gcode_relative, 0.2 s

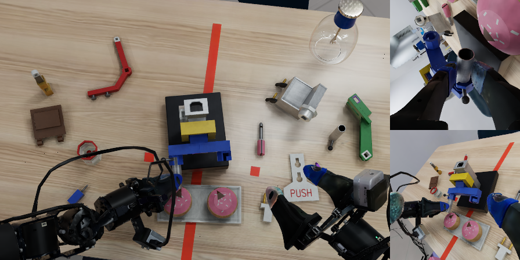R 221 -145 243, 65 73 -22, 53 -64 -55, 90. L 240 33 73, 59 -68 -43, 10 58 -81, 17. Camera 60 -25 895, 32 4 -95, 12 -99 0

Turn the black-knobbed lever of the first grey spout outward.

T1 G91 G1 X0.0 Y0.0 Z0.0 A0.0 B0.0 C0.0 S91.0
T2 G91 G1 X0.0 Y0.0 Z0.0 A-0.3 B0.1 C-0.1 S0.9
